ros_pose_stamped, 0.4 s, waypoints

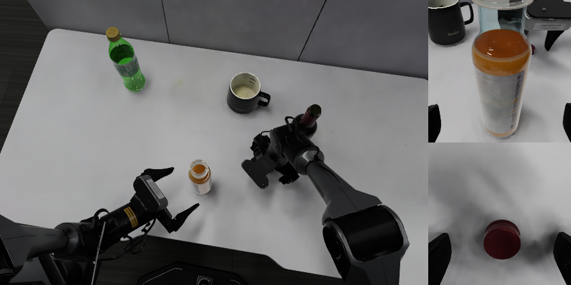R 353 -133 18, 0 0 -100, 67 75 0, 85. L 232 80 104, 64 -63 -45, -70 -72 1, 99. Camera 99 -23 864, 33 6 -94, 17 -98 0
right_pose: {position: {x: 0.3529, y: -0.1326, z: 0.0178}, orientation: {x: 0.357, y: 0.934, z: -0.001, w: 0.001}}
right_gripper: {position: 0.0852}
left_pose: {position: {x: 0.2323, y: 0.0804, z: 0.1043}, orientation: {x: 0.788, y: -0.318, z: 0.487, w: 0.200}}
left_gripper: {position: 0.0989}

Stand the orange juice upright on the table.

right_pose: {position: {x: 0.3525, y: -0.1301, z: 0.0516}, orientation: {x: 0.361, y: 0.933, z: 0.001, w: 0.001}}
right_gripper: {position: 0.0989}
left_pose: {position: {x: 0.2707, y: 0.0436, z: 0.0956}, orientation: {x: 0.780, y: -0.317, z: 0.499, w: 0.203}}
left_gripper: {position: 0.0990}
